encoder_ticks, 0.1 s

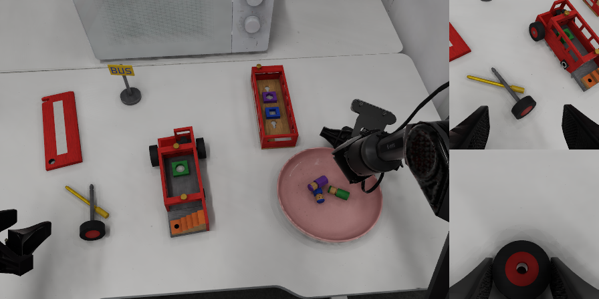R joints 3 117 -48 64 -31 -31, 421 -385 18, 57 -42 -71, -59 -81 1, 46. L joints 3 48 -18 -53 36 65, 216 224 178, 63 -40 -67, -42 -90 15, 59. Camera 0 -54 693, 53 -4 -85, -7 -100 0
2080,3384,1504,2778,1692,1696,46,2085,2598,1840,1439,2456,2783,59

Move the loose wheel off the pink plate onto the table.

2086,3392,1504,2792,1687,1686,59,2085,2598,1840,1439,2456,2783,60
